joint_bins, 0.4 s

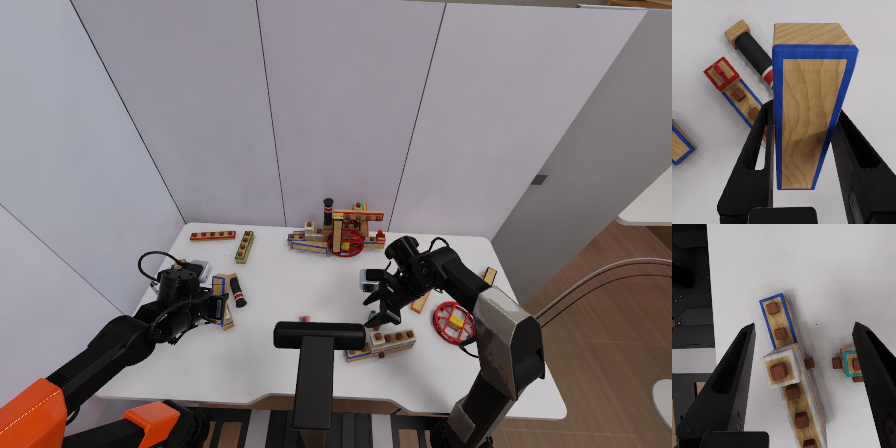R joints 29 99 -90 64 33 -51, 221 -105 165, -9 59 -80, 99 -6 -15, 59. L joints -20 64 -49 23 7 -8, 252 265 172, 72 -14 -68, -16 -99 4, 31. Camera -100 -13 808, 70 -1 -72, 3 -100 4

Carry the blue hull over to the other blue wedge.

82 138 145 155 156 33 157 239 134 103 170 35 224 0
